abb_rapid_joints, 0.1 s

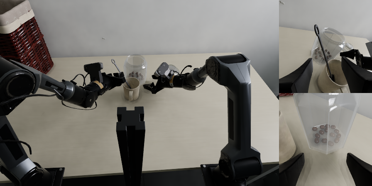R joints 9 133 -68 -65 -45 30, 467 -89 35, 51 72 -48, 82 -58 0, 79. L joints -34 104 -39 -9 -42 -20, 393 74 147, 85 -43 -31, -29 -87 40, 54. Camera -154 -5 651, 66 -3 -75, -3 -100 2
T_ROB_R: MoveAbsJ [8.6,132.7,-68.3,-65.5,-44.8,30.1], vmax, fine, tool0;
T_ROB_R: g_MoveTo 79.2;
T_ROB_L: MoveAbsJ [-34.0,104.1,-38.6,-8.7,-42.1,-20.5], vmax, fine, tool0;
T_ROB_L: g_MoveTo 54.4;

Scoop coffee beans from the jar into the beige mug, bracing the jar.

T_ROB_R: g_MoveTo 80.2;
T_ROB_L: MoveAbsJ [-20.1,106.7,-36.9,19.3,-57.8,-41.4], vmax, fine, tool0;
T_ROB_L: g_MoveTo 35.7;
